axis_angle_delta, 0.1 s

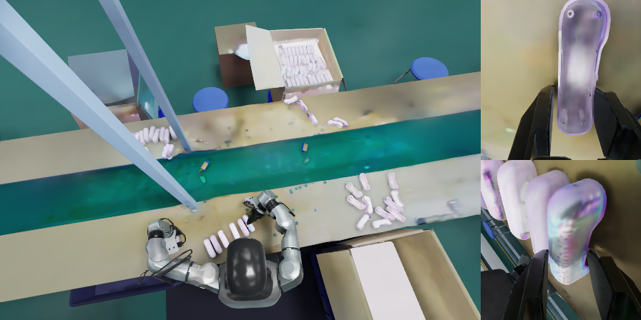R 215 -24 31, -53 52 -66, 32 -60 -73, 29. L 167 347 21, -9 -1 -100, -31 95 2, 28. Camera 76 15 1117, 40 0 -92, -4 -100 -2

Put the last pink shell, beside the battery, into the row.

right position: -0.1 -0.3 -0.2; rotation: -0.96 -0.18 0.23 0.6; gripper: 4.1
left position: -0.2 0.2 0.0; rotation: 0.87 0.50 -0.02 0.4; gripper: 1.8
